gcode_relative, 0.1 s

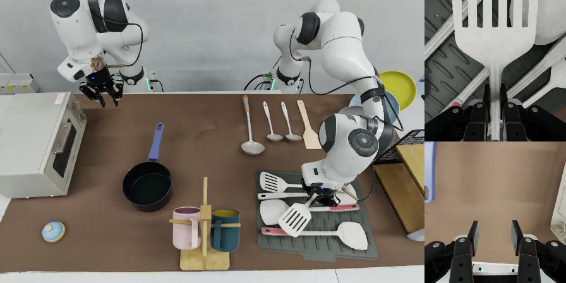R 426 -376 234, 0 0 -100, 8 -100 0, 42. L 736 318 78, 0 0 -100, -74 -67 0, 13. Camera 1056 -53 883, -58 4 -82, 3 100 2

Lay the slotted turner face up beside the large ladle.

T1 G91 G1 X0.0 Y0.0 Z0.0 A0.0 B0.0 C0.0 S41.3
T2 G91 G1 X0.0 Y0.0 Z0.0 A0.0 B0.0 C0.0 S0.3
